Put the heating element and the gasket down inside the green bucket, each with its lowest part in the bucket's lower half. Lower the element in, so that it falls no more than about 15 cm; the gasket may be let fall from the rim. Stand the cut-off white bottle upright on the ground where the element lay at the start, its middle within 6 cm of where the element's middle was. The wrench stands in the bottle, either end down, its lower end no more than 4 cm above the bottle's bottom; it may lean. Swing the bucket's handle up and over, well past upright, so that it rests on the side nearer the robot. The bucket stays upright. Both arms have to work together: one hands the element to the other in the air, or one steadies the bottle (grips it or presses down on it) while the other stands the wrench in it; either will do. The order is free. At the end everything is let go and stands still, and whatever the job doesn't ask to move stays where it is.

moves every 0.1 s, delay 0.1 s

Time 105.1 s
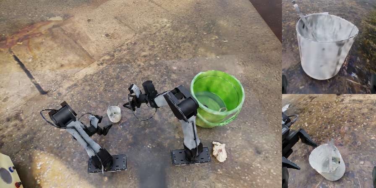C559 R470734381410541513527530592097 L434766360565537566575484436098

L486466509518504506500
L487467511518503506500
L487469511518503506500
L486469511518503505500
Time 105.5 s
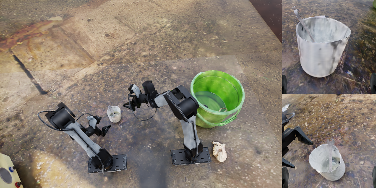C559 R470734381410541513527530592097 L433764358566537566574484435098

L485470512518502506500
L485471513518502506500
L488473514517502506500
L488475516517501506500
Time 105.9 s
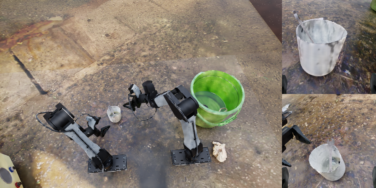C559 R470734381410541513527530592097 L432762357567536565573484434098

L487476517517501506500
L487476518518501507500
L487476518518501507500
L486477518518500507500
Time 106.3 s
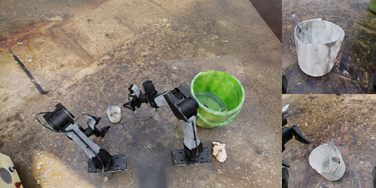C559 R470734381410541513527530592097 L432761356568536564573483433098

L486477518518500507500
L486477518518500507500
L486477518518500507500
L486477518518500507500
L486477518517500507500
L488479516516500506500
L492485512512500503500
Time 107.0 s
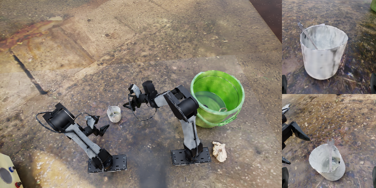C559 R470734381410541513527530592097 L430758359566534567573492432098

L495490508509500502500
L495492507507500501500
L495492507507500501500
L496492507507500501500
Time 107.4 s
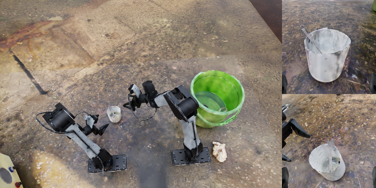C559 R470734381410541513527530592097 L430757359566533568573493432098

L496492507507500501500
L496493507506500501500
L496493506506500501500
L496493506506500501500
L496493506506500501500
L496493506506501501500
L497493506506501501500
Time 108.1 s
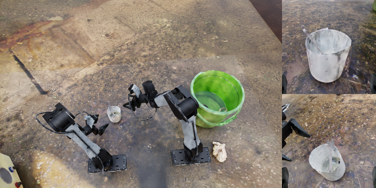C559 R470734381410541513527530592097 L430757360566533568573494432098

L497493506506500501500
L498493505505500500500
L498493505505500500500
L498493504505500500500
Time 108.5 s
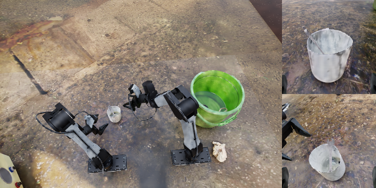C559 R470734381410541513527530592097 L429757360565533568573495432098

L498493504505500499500
L498493504505500499500
L498493504505500499500
L498493505505500500500
L498493505505500500500
L498493505505500500500
L498493505505500500500
L498493505505500500500
L498493505505500500500
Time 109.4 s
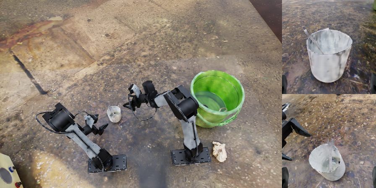C559 R470734381410541513527530592097 L429757360566532568573495432098

L498494504504500500500
L498495504503500500500
L498497503
L498497503
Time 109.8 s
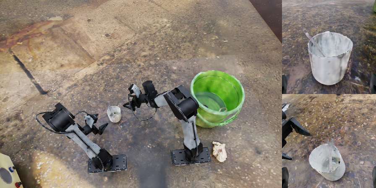C559 R470734381410541513527530592097 L429756360566530569573496432098

L498498503
L498498503
L498498503
L498498502
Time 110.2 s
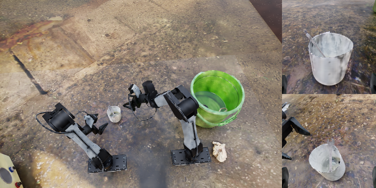C559 R470734381410541513527530592097 L429756360566530569573496432098

done
